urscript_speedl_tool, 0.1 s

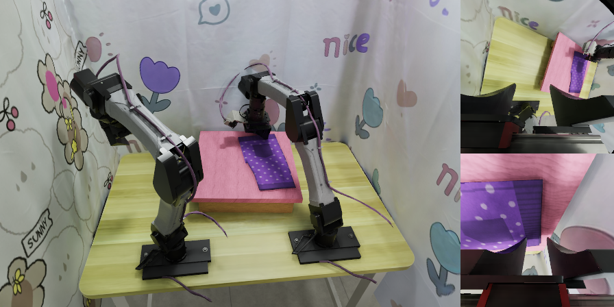R 133 723 977, -1 99 12, -16 -12 98, 45. L -267 538 718, 8 72 69, 90 -35 25, 80. Camera 841, 0 65 76, 100 0 0

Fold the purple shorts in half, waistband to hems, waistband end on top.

speedl(in_tool([-0.001, 0.002, 0.025, 0.08, 0.09, 0.10]), a=5) # right
rq_move(254) # right
speedl(in_tool([0.000, 0.000, 0.000, 0.00, 0.00, 0.00]), a=5) # left
rq_move(19) # left
